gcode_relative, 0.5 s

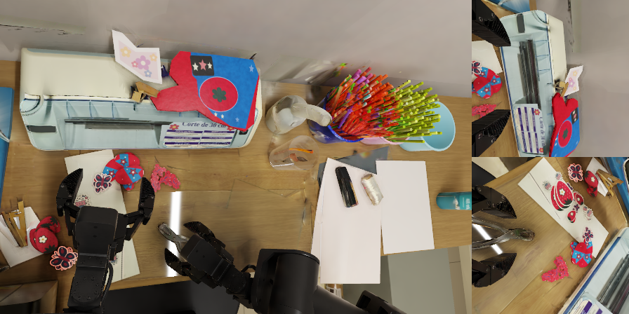R 218 69 32, 32 38 -87, 76 -65 0, 65. L 373 213 168, 81 -15 -56, -17 -99 2, 105. Camera 316 197 842, 12 -33 -94, -4 -94 32

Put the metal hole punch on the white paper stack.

T1 G91 G1 X3.8 Y5.0 Z-10.3 A0.0 B0.0 C0.0 S60.8
